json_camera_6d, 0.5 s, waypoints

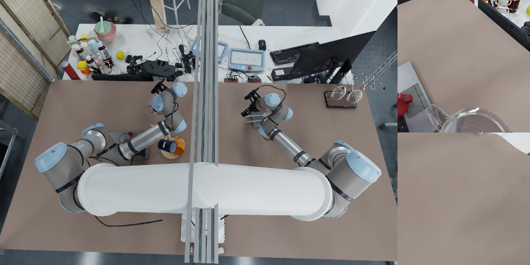R 318 -150 1730, -34 12 93, 72 -61 34, 88. L -254 -173 1584, -52 16 84, 49 -75 45, 74. Camera 1634, -1 -42 -91
{"right": {"position": [0.318, -0.150, 1.730], "rotation": [-0.610, -0.783, -0.123, 0.716, -0.611, 0.337], "gripper": 0.088}, "left": {"position": [-0.254, -0.173, 1.584], "rotation": [-0.702, -0.643, -0.307, 0.490, -0.748, 0.447], "gripper": 0.074}}

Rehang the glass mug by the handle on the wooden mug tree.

{"right": {"position": [0.318, -0.149, 1.730], "rotation": [-0.610, -0.783, -0.122, 0.717, -0.611, 0.336], "gripper": 0.088}, "left": {"position": [-0.148, -0.132, 1.611], "rotation": [-0.018, -0.881, -0.473, 0.379, -0.444, 0.812], "gripper": 0.034}}
